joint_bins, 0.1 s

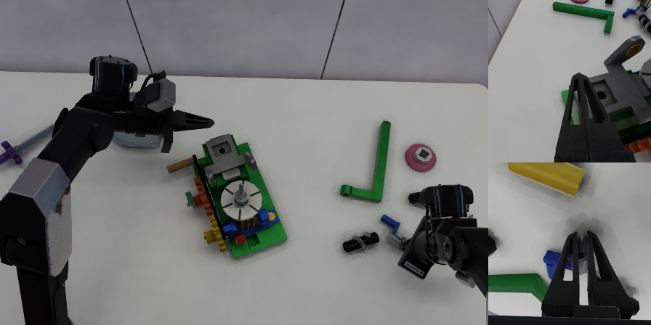R joints 2 92 -49 32 4 123, 257 -313 17, 20 5 -98, -85 51 -14, 10. L joints -14 127 -110 27 -63 43, 443 84 166, 10 -95 -29, -99 -10 1, 0. Camera 71 4 894, 38 1 -93, 3 -100 0

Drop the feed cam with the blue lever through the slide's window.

128 128 128 127 128 128 0 128 128 126 131 128 128 0
